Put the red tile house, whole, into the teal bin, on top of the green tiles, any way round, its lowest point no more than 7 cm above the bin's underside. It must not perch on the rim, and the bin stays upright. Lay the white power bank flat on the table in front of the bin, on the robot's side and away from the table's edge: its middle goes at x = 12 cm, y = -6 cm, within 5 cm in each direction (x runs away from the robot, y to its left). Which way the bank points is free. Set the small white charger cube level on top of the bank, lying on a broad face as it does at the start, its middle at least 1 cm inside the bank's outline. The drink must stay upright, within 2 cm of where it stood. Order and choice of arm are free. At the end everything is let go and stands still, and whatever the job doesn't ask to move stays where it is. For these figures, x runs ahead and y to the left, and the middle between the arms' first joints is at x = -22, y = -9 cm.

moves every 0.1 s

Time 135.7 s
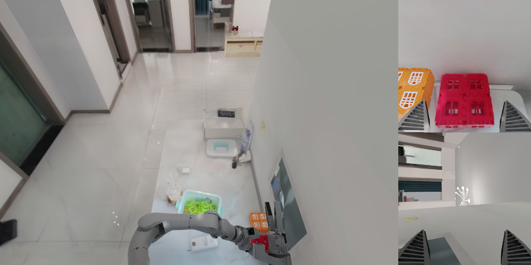C546 R568702345502458591499409458119e548716186 L572801331565576500500500400119e436721337

L508497500
L506498500
L505498501
L505497501e506492504
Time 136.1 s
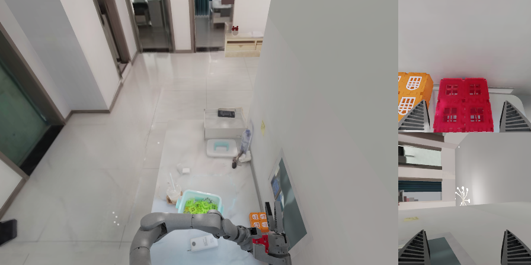C546 R568702345502458591499409458119e548716186 L574800330564577500500500400119e438720337

L505497501e506491504
L506496504
L504497503
L503499501
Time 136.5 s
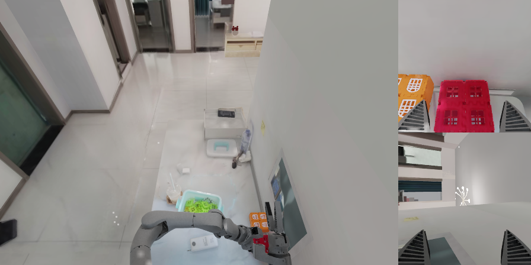C546 R568702345502458591499409458119e548716186 L575800331564577500500500400119e440718338

L502499500
L502499500
L502499500
L502499500
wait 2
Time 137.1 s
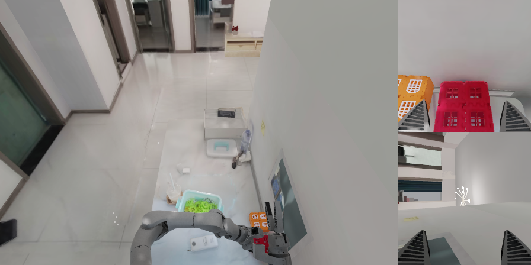C546 R568702345502458591499409458119e548716186 L576799331564576500500500400119e441719338

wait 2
L507507501
L515514502500499500500
L517518501
L515521499
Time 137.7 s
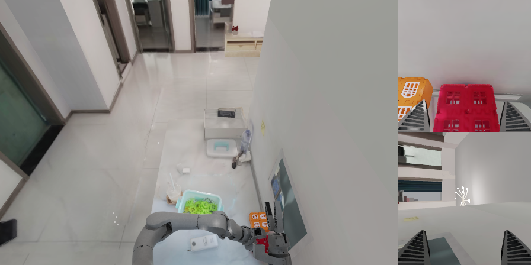C546 R568702345502458591499409458119e548716186 L581805332564577501501501400119e445720338

L510516498
L506511498
L504506499
L502503499
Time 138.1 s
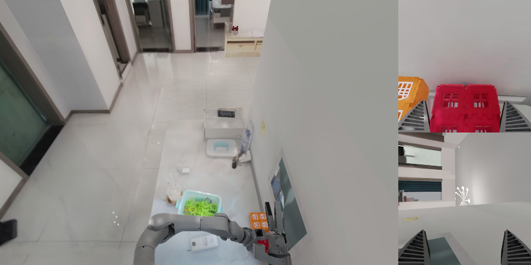C546 R568702345502458591499409458119e548716186 L583809332564576501501500400119e448722337

L501501499500500500495
L501501499500500500495
L500500500500500500492
L500500501500500500492
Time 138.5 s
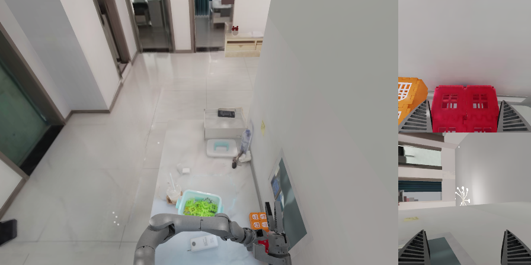C546 R568702345502458591499409458119e548716186 L583810332564576501501500400110e448722337

L500500500500500500492
L500500500500500500492
L500500500500500500495
L500500500500500500495
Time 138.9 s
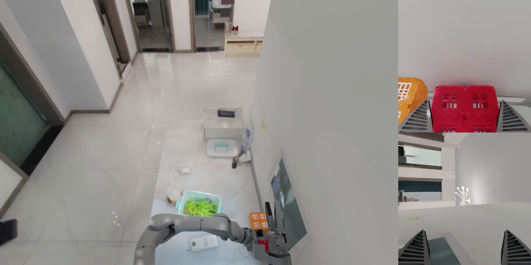C546 R568702345502458591499409458119e548716186 L583810331565576501501500400109e448722337

L498490500500500500506
L496479500
L491466500
L487458501
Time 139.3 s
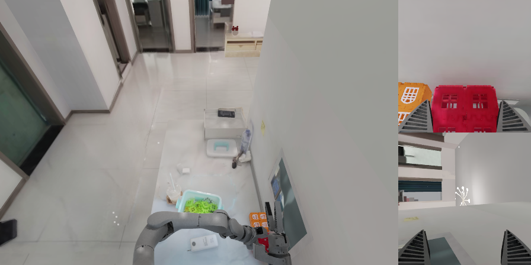C546 R568702345502458591499409458119e548716186 L581799332565576501502499400109e445719338

L486460502
L485467502
L490483501
L496495501
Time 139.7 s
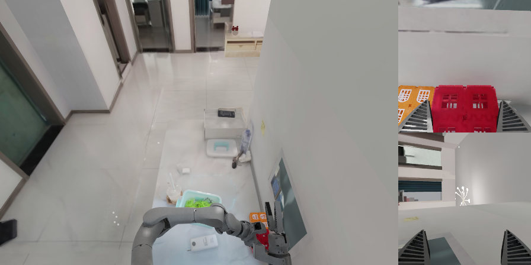C546 R568702345502458591499409458119e548716186 L577788332565576501502500400109e441715340

L498500499
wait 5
L489492507500495500500
L479485514500491500500
L469481520500487500500
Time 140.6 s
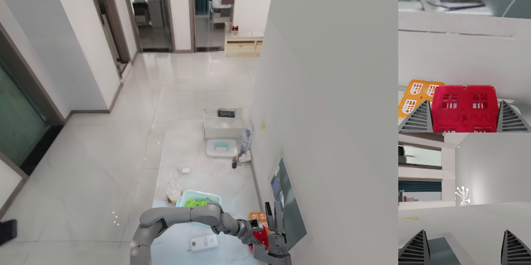C546 R568702345502458591499409458119e548716186 L571783336564576507511500401109e436715339

L463478523499484500500e468484498
L465482522500485501500e470477499
L470481527501486500500
L473483523501488499500
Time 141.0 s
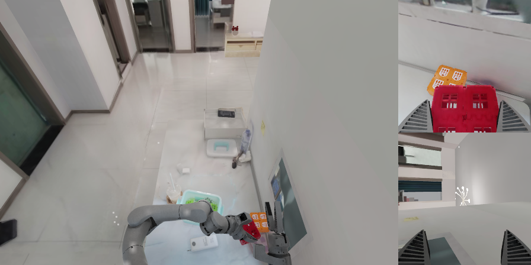C546 R568702345502458591499409458119e548716186 L558776345561577519530500405109e425709338

L472486523501487499500
L471489522500487500500e475478495
L473490521500487500500e477474495
L472490525501486499500
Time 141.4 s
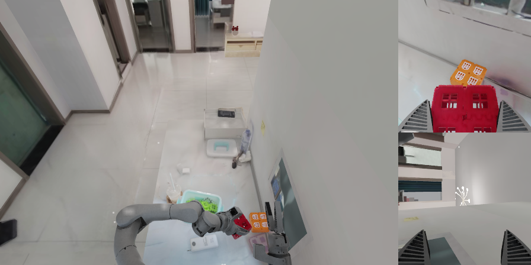C546 R568702345502458591499409458119e548716186 L546773353557577530546500411109e416702336

L470494524501486499500
L472497520500488499500e480483491
L472498519499487499500e481480491
L471494524500486499500
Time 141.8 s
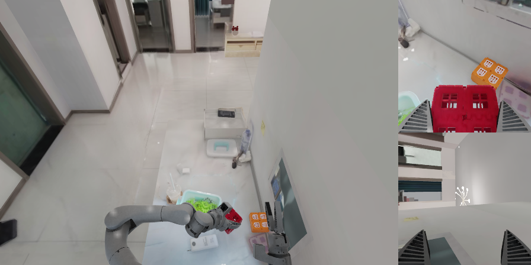C546 R568702345502458591499409458119e548716186 L534772361551577539562500421109e408697332

L473497522501487500500
L473500519500487500500e488469493
L471493525501486499500
L474491525502488499500
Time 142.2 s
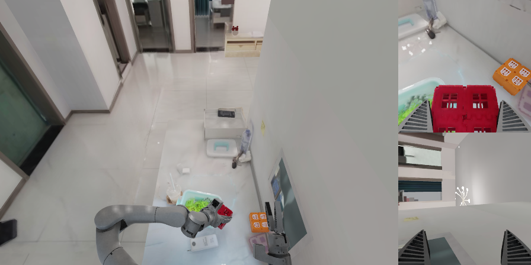C546 R568702345502458591499409458119e548716186 L522773368542577547575500433109e404687329

L473493523502488499500
L471494524501486499500e496466493
L474492524502487499500e499467494
L477487526503488499500
